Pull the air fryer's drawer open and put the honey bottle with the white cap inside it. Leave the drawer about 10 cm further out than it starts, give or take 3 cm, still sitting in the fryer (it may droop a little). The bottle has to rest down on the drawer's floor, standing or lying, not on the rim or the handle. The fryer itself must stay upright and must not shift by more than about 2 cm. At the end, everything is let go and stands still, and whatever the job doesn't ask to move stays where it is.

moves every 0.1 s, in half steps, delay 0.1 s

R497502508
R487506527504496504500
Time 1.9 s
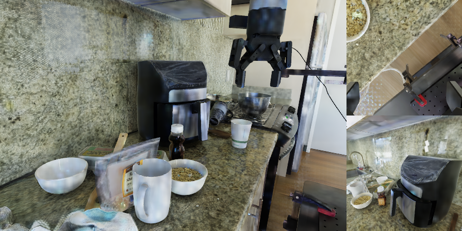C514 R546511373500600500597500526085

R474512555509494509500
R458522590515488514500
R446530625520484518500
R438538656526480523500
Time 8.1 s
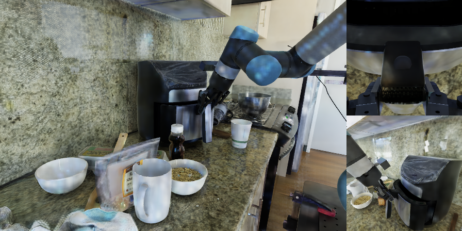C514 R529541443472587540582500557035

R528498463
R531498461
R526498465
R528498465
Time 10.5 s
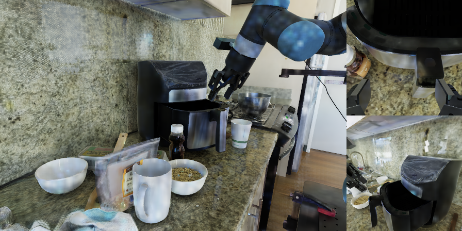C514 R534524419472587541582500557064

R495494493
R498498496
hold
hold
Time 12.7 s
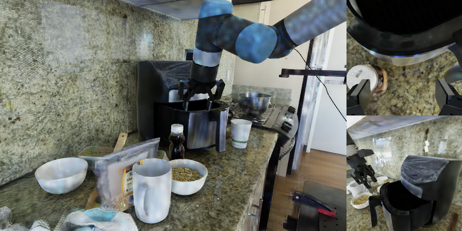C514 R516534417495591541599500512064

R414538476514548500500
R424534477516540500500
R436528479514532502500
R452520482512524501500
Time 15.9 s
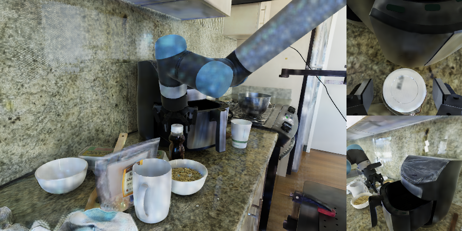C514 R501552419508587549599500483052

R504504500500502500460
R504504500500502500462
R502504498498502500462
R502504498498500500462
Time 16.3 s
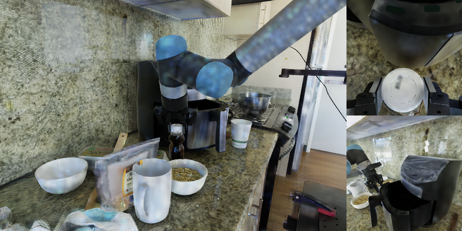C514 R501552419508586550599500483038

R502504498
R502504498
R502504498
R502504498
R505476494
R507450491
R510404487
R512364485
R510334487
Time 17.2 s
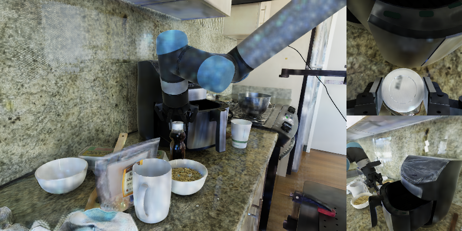C514 R503546418509587549599500483038

R507316489
R503352492
R501346494
R500340496
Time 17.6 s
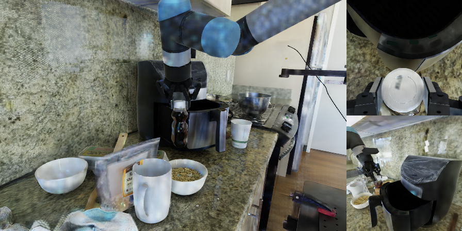C514 R503529417509587548599499483038

R502330500
R503322506502498500490
R504360504
R513384524504482500490
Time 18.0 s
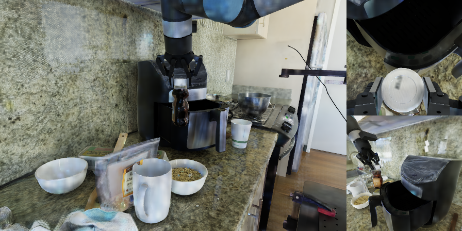C514 R503511417509587548599499483038

R522406541506468501490
R528420555506456503490
R531426564506450503490
R526444551506460503490
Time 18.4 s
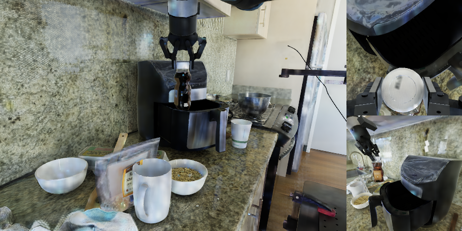C514 R506499422502586550600499497038

R518460536506472501490
R512474519504484500490
R507482509504492500490
R504488502
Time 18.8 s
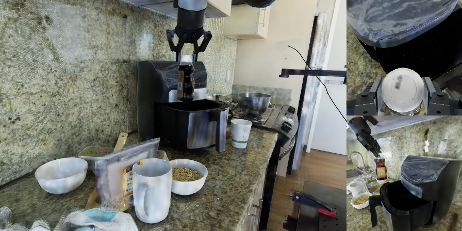C514 R508495427497586551600499508038

R502490500
R502492500
R502494500
hold
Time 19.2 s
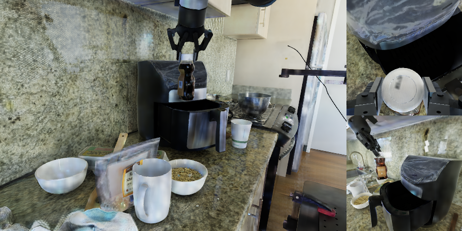C514 R508494427496585552600500509038

hold
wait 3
R505504511500496500490
R510506521500492500490
R515506530500488500490
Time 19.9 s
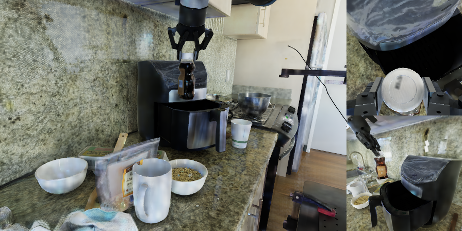C514 R508494427495585552600500510038

R518506538500484500490
R515504532500488500490
R514504534502486500490
R516504534502486500490
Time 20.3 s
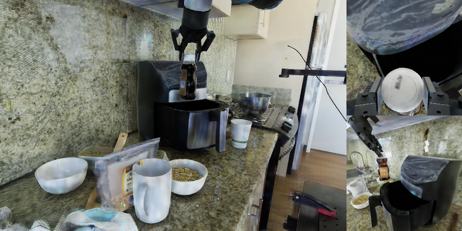C514 R510495432492585552599500515038

R518506538502484500490
R520506540502484500490
R516506534502486500490
R518506536502484500490
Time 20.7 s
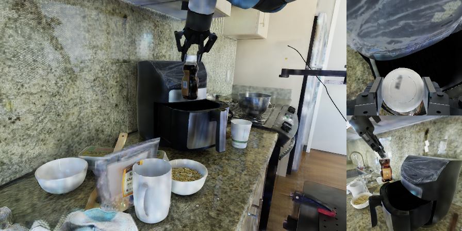C514 R512495435489585552598500520038

R518508536502484500490
R518510538502482500490
R520512540502480500490
R516512534502484500490
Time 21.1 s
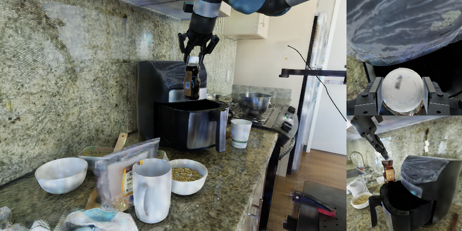C514 R514496440486584552596500526038

R513520528502488500490
R510530521502490500490
R508538519502494500490
R506546517
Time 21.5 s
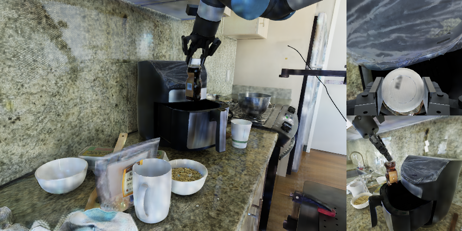C514 R516498443483584552595500532038

R506550515500496500490
R506550515
R505552511
R503554508
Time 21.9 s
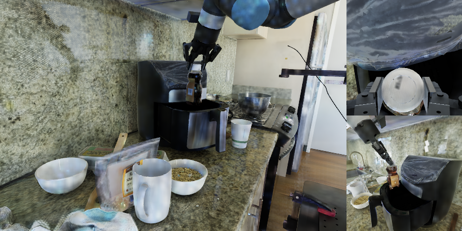C514 R517503445482584552594500533038

R501554506
R500554504
R498554502
R498556502
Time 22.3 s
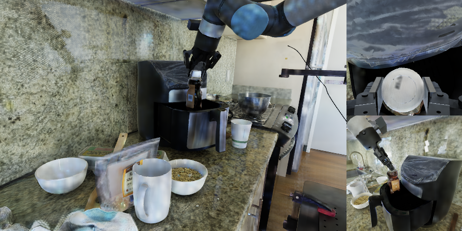C514 R517509446482584552594500533038

R498554502
R498554502
R498554500
R500554500
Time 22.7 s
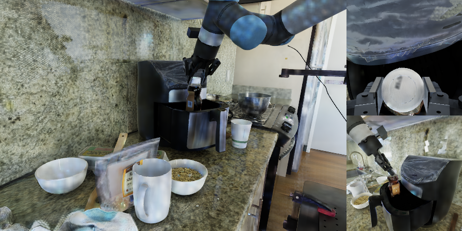C514 R517516446482584552594500533038

R500554500
R500554500
R498554500
R498552502
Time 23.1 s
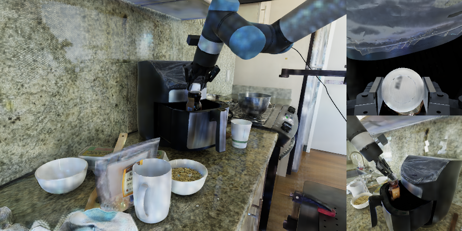C514 R517521446482584552594500533038

R498542502
R498538500
R500536500
R500534500
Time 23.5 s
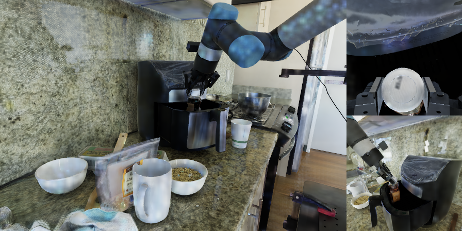C514 R517526446482584552594500533038

R500534500
R498532500
R498530500
R498528500
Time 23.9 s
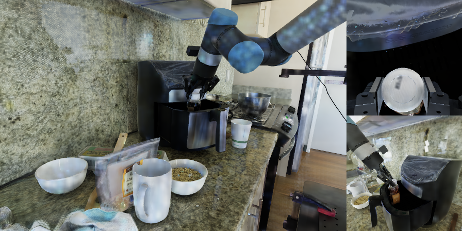C514 R517529446482584552594500533038

R498526500
R498524500
R498522500
R498520500
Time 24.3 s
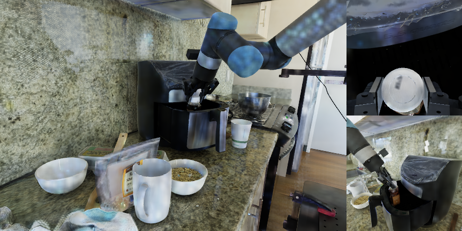C514 R517532446482584552594500534038

R498518500
R498516500
R500516500
R500516500
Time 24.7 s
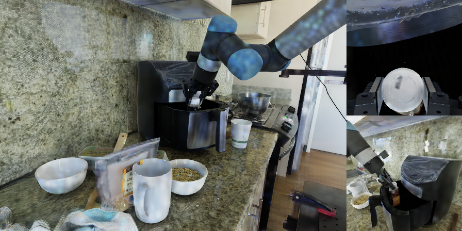C514 R517533446482584552594500534038

R498514500
R498514500
R498514500
R498514500
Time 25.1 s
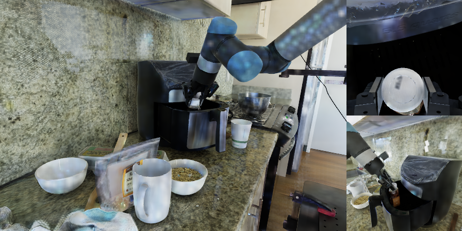C514 R517534446482584552594500534038

R498514500
R498514500
R500514500
R500514500
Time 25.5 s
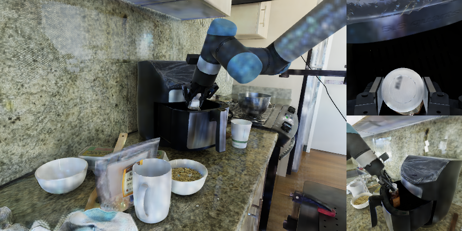C514 R517535446482584552594500534038

R498512500
R498510500
R498508500
R498506500
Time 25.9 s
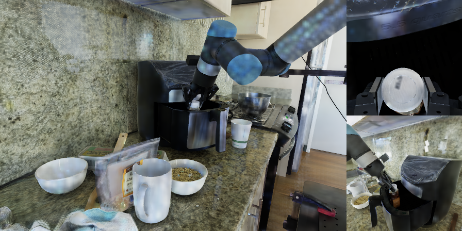C514 R517536446482584552594500534038

R500506500
R500506500
R500504500
hold
hold
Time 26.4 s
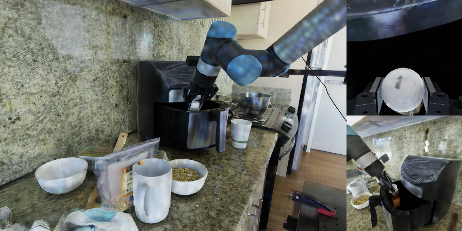C514 R517537446482584552594500534038

R500502498500498500526
R500500498500498500526
R500500496500498500526
R500498496500500500526
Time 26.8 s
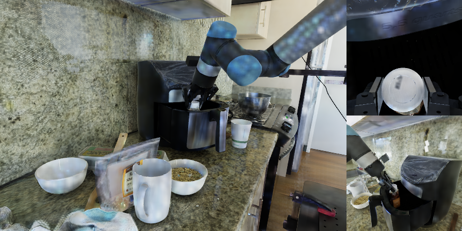C514 R517537446481584552594500534043

R506482487500500500521
R508464479500500500506
R517432460
R521406442
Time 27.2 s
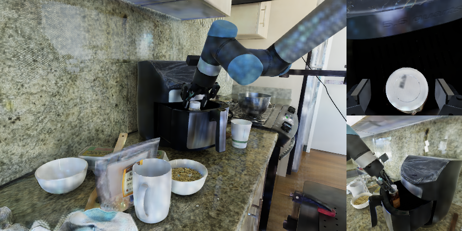C514 R518535444481584552594500535064

R524392434
R526388430
R520412446
R514438463
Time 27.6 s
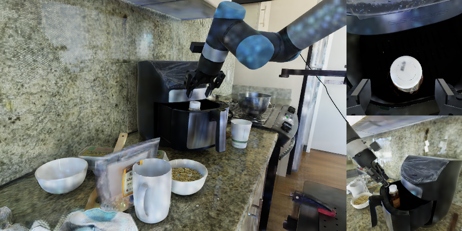C514 R521523437481584551594500535064

R508462479
R503476488
R501484494
R500490498
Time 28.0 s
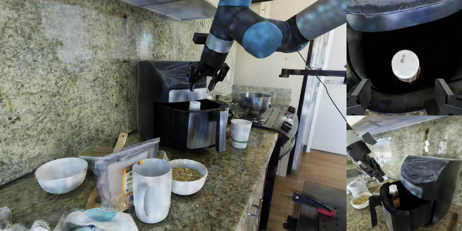C514 R522519434481584551594500535064

R500494500
hold
hold
hold
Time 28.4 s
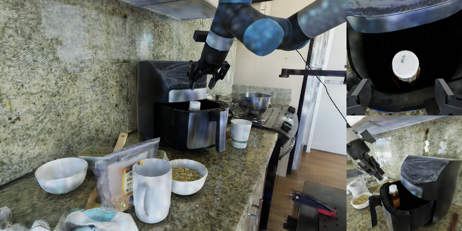C514 R522518434481584552594500535064

hold
hold
hold
hold
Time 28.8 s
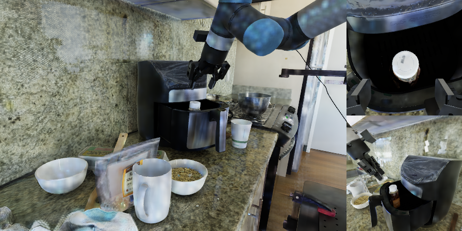C514 R522518434481583552594500535064

hold
hold
hold
hold
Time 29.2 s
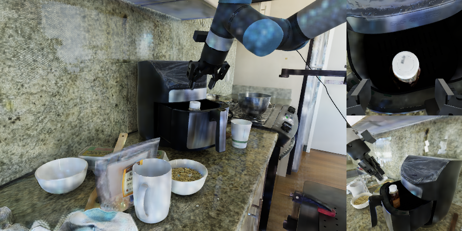C514 R521518434481583552594500535064

hold
hold
hold
hold
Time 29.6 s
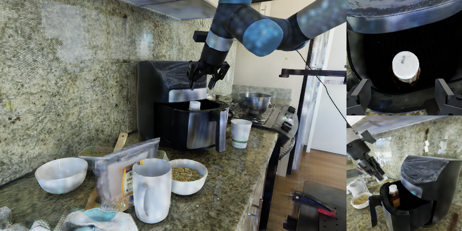C514 R521518434481584552594500535064

done
